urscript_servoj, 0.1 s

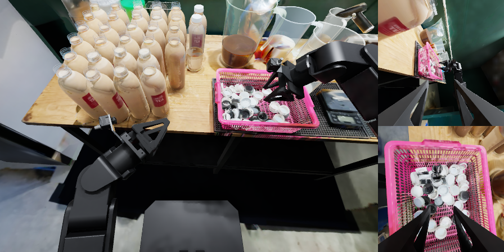R joints -39 43 31 -83 -53 65 68, 566 -238 129, 21 44 -88, 98 -14 16, 46. L joints -22 -1 -1 130 77 8 -45, 404 84 185, 73 -68 -2, -19 -23 95, 52. Torso joints 20. Base. Camera 218 23 508, 50 -1 -86, 0 -100 1
servoj([-0.6764, 0.7443, 0.5472, -1.4440, -0.9263, 1.1267, 1.1856]) # right
rq_move(139) # right
servoj([-0.3796, -0.0185, -0.0187, 2.2750, 1.3372, 0.1331, -0.7847]) # left
rq_move(122) # left
set_torso([0.020])
set_base([0.000, 0.000, 0.0000])

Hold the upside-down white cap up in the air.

servoj([-0.7139, 0.7039, 0.5794, -1.3823, -0.7886, 1.2504, 1.1166]) # right
rq_move(135) # right
servoj([-0.3348, -0.0252, -0.0120, 2.2667, 1.4685, 0.1886, -0.8291]) # left
rq_move(123) # left
